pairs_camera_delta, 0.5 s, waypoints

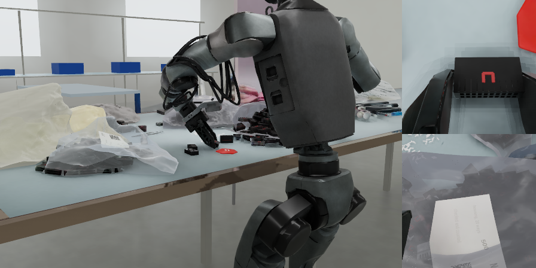R 278 -176 1313, -71 52 48, 49 -13 86, 82. L 36 27 1162, 61 80 3, -17 17 -97, 38. Camera 242, 0 -98 -18

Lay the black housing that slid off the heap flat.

R: position x=+0 y=+0 z=+0 rotation rx=+0.1 ry=+0.0 rz=+0.0 grip=+1 | L: position x=-1 y=+1 z=+1 rotation rx=-1.0 ry=-1.8 rz=-3.9 grip=-10
